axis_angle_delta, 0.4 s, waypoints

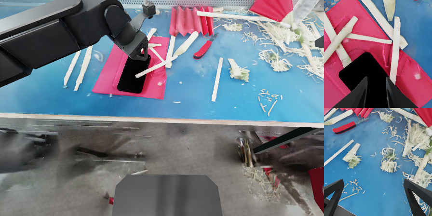R 520 -366 174, 58 27 -77, 42 -91 1, 99. L 595 93 59, 28 -31 -91, -74 -67 1, 30. Base. Camera 219 25 373, 50 0 -87, 0 -100 0

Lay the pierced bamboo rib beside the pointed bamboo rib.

left position: -0.7 -5.0 -0.5; rotation: -0.10 -0.12 -0.99 5.6; gripper: 3.1
base: 0.0 0.0 0.0
